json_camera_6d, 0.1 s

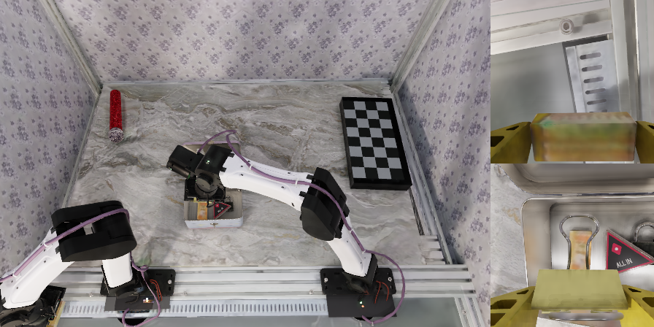R -119 90 920, -20 34 92, 98 6 19, 51. L -499 384 831, -19 46 87, 13 -86 49, 67. Camera 952, -1 -51 -86
{"right": {"position": [-0.119, 0.090, 0.920], "rotation": [-0.014, -0.938, 0.346, 0.979, 0.056, 0.194], "gripper": 0.051}, "left": {"position": [-0.499, 0.384, 0.831], "rotation": [-0.973, -0.205, -0.104, 0.130, -0.864, 0.487], "gripper": 0.067}}

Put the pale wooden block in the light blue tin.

{"right": {"position": [-0.119, 0.090, 0.920], "rotation": [-0.014, -0.939, 0.345, 0.980, 0.056, 0.192], "gripper": 0.044}, "left": {"position": [-0.501, 0.379, 0.820], "rotation": [-0.972, -0.207, -0.110, 0.126, -0.858, 0.497], "gripper": 0.061}}
